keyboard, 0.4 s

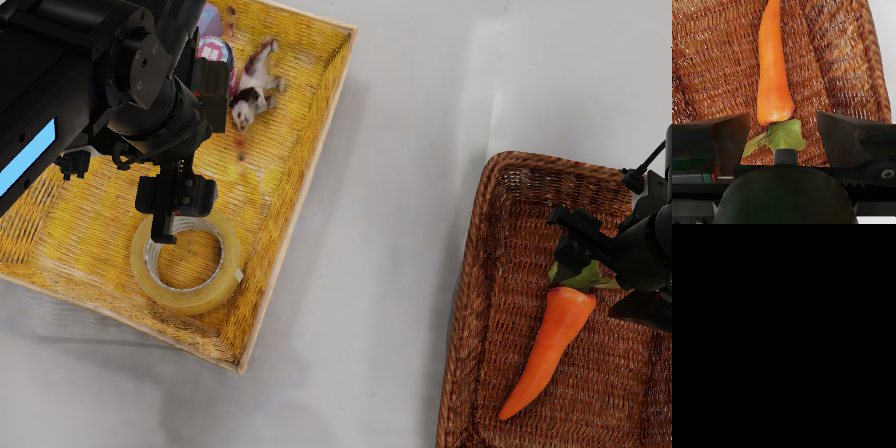R 242 809 151, -27 95 -13, -84 -17 51, 61. L -104 680 241, 20 98 3, -10 5 -99, 56. Camera 897, 0 96 26, 100 0 0

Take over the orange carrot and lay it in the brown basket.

R> r37 w1
